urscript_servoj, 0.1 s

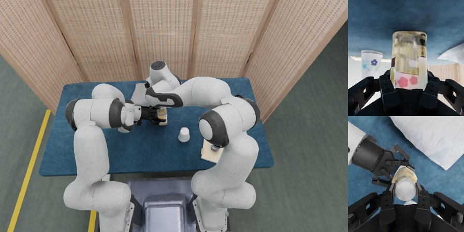R joints -19 17 45 -118 -17 130 -47, 527 -6 198, 1 -1 -100, 63 -78 2, 37. L joints -5 36 -2 -121 -89 115 -70, 525 -11 71, 5 -93 -37, 100 6 0, 55. Camera -171 -34 1225, 51 -3 -86, -5 -100 1
servoj([-0.3243, 0.3043, 0.7890, -2.0668, -0.2955, 2.2659, -0.8257]) # right
rq_move(143) # right
servoj([-0.0830, 0.6268, -0.0433, -2.1114, -1.5601, 2.0082, -1.2247]) # left
rq_move(91) # left

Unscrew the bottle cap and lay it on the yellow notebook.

servoj([-0.3447, 0.2922, 0.8081, -2.0690, -0.2727, 2.2527, -0.8563]) # right
rq_move(195) # right
servoj([-0.0839, 0.6258, -0.0433, -2.1120, -1.5601, 2.0101, -1.2247]) # left
rq_move(135) # left
